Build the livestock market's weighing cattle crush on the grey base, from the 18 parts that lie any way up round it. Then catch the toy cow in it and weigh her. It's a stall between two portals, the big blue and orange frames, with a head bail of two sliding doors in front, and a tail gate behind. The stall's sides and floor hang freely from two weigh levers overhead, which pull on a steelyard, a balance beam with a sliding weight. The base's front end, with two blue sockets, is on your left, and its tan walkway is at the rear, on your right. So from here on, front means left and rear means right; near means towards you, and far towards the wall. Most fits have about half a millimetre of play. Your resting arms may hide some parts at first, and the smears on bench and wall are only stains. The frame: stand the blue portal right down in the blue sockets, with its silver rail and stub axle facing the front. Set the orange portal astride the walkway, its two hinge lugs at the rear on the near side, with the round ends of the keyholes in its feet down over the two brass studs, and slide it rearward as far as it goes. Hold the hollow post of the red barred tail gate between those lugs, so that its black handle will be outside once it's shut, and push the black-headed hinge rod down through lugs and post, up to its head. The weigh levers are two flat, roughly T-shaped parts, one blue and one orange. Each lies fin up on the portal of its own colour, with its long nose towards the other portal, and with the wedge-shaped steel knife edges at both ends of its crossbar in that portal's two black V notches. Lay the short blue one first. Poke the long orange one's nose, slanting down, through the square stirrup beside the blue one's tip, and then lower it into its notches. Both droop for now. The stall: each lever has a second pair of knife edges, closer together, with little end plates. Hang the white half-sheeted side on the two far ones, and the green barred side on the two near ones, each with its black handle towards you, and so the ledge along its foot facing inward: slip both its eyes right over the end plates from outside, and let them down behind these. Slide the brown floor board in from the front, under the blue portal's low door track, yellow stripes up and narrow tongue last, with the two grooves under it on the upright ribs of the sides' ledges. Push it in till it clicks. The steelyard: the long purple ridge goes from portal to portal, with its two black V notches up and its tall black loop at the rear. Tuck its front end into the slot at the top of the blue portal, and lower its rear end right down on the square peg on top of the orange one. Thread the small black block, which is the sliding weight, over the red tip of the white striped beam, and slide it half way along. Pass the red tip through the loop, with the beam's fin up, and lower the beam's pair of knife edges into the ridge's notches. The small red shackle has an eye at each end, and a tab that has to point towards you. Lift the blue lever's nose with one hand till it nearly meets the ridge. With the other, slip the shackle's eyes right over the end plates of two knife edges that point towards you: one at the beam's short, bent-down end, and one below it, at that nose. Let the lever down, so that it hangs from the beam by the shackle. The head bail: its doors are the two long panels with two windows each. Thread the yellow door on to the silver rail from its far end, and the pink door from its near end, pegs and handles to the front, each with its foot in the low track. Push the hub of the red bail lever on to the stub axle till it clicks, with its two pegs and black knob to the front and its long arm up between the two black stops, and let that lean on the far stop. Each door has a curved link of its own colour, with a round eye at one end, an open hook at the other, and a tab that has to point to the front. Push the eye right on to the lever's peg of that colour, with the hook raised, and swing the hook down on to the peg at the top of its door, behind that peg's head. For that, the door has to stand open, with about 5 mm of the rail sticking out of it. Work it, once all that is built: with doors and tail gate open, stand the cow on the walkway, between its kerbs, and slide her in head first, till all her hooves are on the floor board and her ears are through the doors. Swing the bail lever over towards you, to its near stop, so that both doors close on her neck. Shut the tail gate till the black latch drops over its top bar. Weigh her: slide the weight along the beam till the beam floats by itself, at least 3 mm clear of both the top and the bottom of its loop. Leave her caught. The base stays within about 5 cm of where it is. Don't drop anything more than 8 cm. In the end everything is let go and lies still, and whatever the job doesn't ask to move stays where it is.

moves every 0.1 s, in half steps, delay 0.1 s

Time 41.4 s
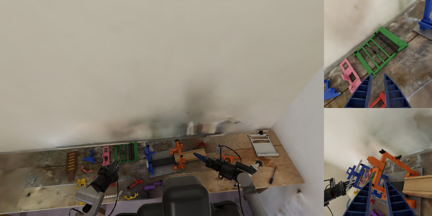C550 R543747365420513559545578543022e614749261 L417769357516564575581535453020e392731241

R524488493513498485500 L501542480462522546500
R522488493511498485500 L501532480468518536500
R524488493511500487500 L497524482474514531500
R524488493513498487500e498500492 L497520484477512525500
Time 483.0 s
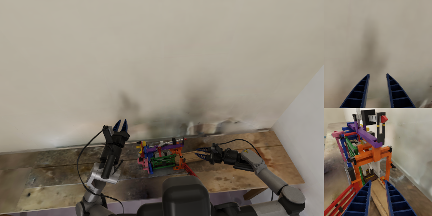C550 R547751370410527533535501594024e630706288 L444684388515496599595473485029e404740297

R516488491498506498500 L594476535515486483500e586498586
R512490491 L591496519515486483500
R512490491500504498500 L584510508517486479500
R510490491 L554544499519494477500
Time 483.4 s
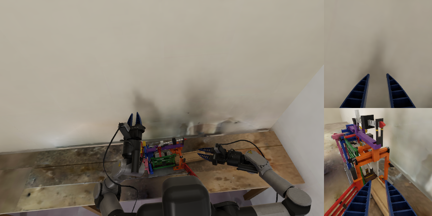C550 R550748368411528537538501592024e631699284 L460680394500482598592461493029e420743311

R510492491498504498500 L526574495519502477500
R510492493 L488600493511508481500
R510494491498502500500 L472608491507514486500
R508492490500504500500 L457602480502514492500
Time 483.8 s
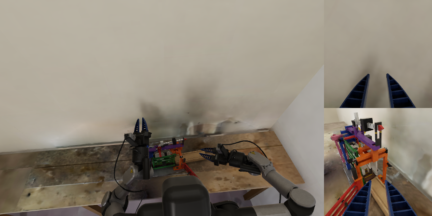C550 R553746367412528539541501591024e631694282 L464693393500468595584448483029e426758298

R508492492 L455598474500516494500
R508492492498504500500 L456582462500520494500
R508492492 L456580456496522496500e454496374
R508492492500502498500 L462570452496522498500
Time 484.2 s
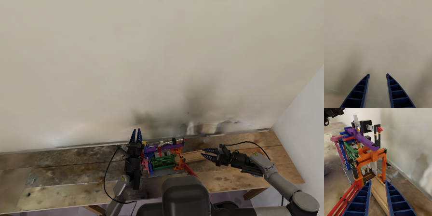C550 R554744366414529541543502590024e631693278 L457710386513466593577444469029e417764272

R508492494500504498500 L466564450496524498500
R508490492 L470562456494526498500
R510490493500504500500 L470562464492528498500
R514488491500506500500 L473560475492530500500
